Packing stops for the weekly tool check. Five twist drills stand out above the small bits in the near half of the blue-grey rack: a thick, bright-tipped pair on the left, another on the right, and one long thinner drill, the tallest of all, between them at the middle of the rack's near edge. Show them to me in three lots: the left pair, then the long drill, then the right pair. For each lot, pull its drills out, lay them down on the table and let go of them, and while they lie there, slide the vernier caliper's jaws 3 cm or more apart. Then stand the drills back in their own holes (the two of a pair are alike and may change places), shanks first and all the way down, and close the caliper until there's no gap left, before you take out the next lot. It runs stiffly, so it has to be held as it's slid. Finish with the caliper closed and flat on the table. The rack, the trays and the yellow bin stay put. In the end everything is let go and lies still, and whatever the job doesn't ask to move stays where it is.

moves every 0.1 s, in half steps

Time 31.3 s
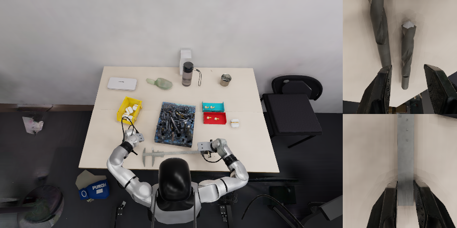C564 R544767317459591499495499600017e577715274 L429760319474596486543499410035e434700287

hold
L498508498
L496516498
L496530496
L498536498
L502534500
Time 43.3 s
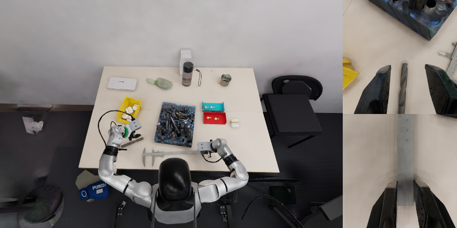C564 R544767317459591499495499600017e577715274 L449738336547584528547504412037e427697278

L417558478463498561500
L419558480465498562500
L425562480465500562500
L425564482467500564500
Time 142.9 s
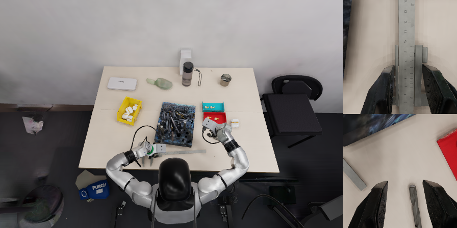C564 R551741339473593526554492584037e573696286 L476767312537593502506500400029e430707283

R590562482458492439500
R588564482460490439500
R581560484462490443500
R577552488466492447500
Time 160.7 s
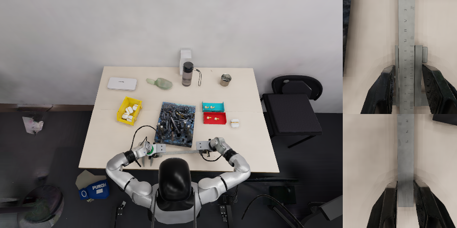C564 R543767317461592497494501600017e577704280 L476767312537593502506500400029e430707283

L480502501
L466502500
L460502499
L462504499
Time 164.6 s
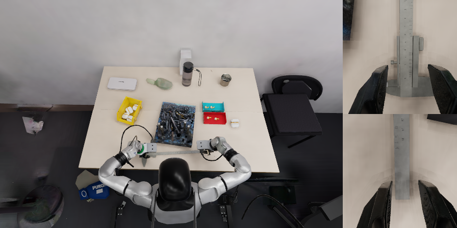C564 R544764318462592498495500600029e577702279 L463761312536593502506500400044e425701275

R504448494498498502506 L468450500
R519448493 L470462502
R529456494 L478470504
R526466496 L490482505
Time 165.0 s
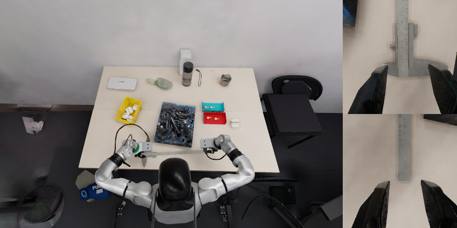C564 R548755317462592497495500600033e578698277 L458755311537593501505498400044e424697272

R520476499 L496490506
R508488499 L500494506
R500494500 L500494506
L500494506
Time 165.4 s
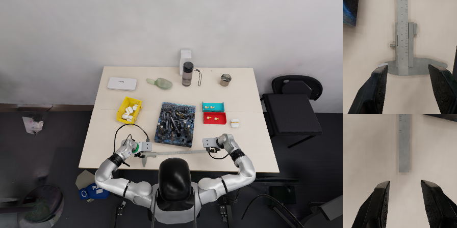C564 R550753317462592497494500600033e579696276 L458755311537593501505499400044e423697271

L500494506
L500496506
L500498504
hold
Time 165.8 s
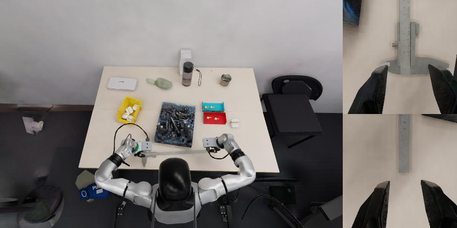C564 R550753317461592497494501600033e579696276 L458754311537593501505499400044e423697271

hold
hold
hold
hold
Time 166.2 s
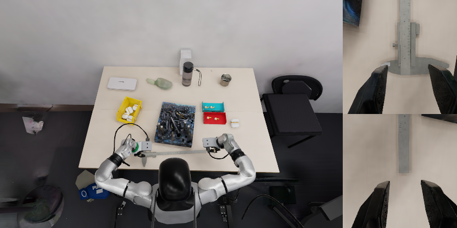C564 R550753317461592497494501600033e579696276 L458754312537593502505499400044e423697271

hold
hold
hold
hold
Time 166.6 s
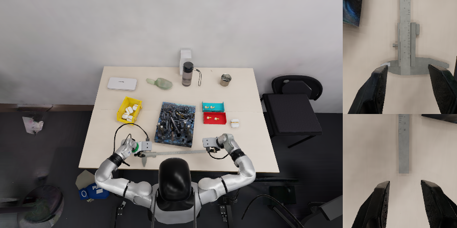C564 R550753317461592497494501600033e579696276 L458754312537593501505499400044e424697271

hold
hold
hold
hold
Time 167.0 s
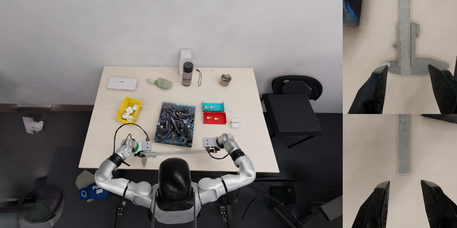C564 R550753317461592497494501600033e579696276 L458754312537593501505499400044e424697271

done
